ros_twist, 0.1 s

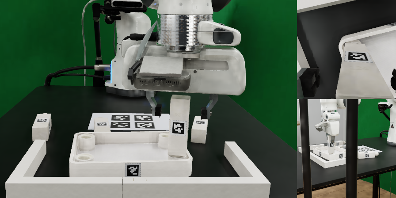R 588 29 114, -1 1 -100, -27 -96 -1, 67. Camera 1151 -107 276, -96 14 -24, 13 99 3

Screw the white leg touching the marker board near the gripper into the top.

twist: {linear: {x: 0.000, y: 0.000, z: 0.000}, angular: {x: 0.00, y: 0.00, z: 0.00}}
gripper: {position: 0.068}
